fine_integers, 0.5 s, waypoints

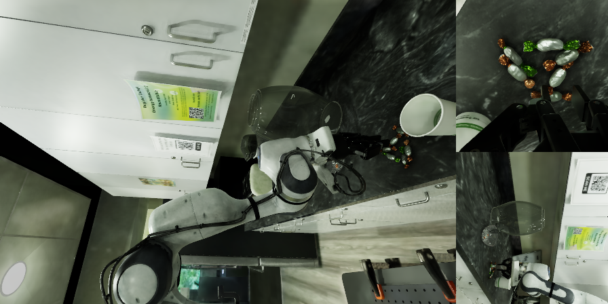R 490 -170 49, 12 -20 -97, 85 53 0, 31. Camera 131 -597 552, 54 83 -13, 0 -16 -99
49012,-17011,4910,14160,25663,-1734,3093

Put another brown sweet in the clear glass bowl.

49181,-17101,1329,14137,25648,-1725,3125
